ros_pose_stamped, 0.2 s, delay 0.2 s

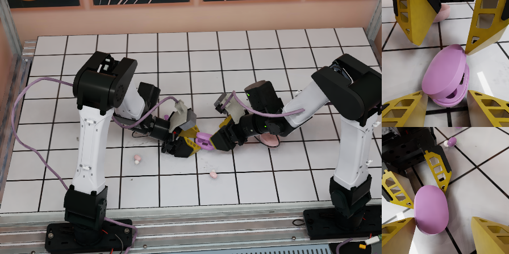R 280 -27 43, 34 72 -61, 84 -52 -14, 61. L 280 33 13, -11 -90 -42, -99 12 0, 37. Camera -672 116 1124, 67 -5 -74, -7 -100 0
right_pose: {position: {x: 0.2800, y: -0.0265, z: 0.0435}, orientation: {x: -0.799, y: -0.410, z: -0.349, w: 0.269}}
right_gripper: {position: 0.0610}
left_pose: {position: {x: 0.2802, y: 0.0334, z: 0.0127}, orientation: {x: 0.559, y: -0.631, z: 0.357, w: 0.403}}
left_gripper: {position: 0.0374}

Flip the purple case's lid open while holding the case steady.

right_pose: {position: {x: 0.2663, y: -0.0316, z: 0.0768}, orientation: {x: -0.787, y: -0.392, z: -0.408, w: 0.246}}
right_gripper: {position: 0.0617}
left_pose: {position: {x: 0.2775, y: 0.0325, z: 0.0129}, orientation: {x: 0.558, y: -0.628, z: 0.353, w: 0.411}}
left_gripper: {position: 0.0268}
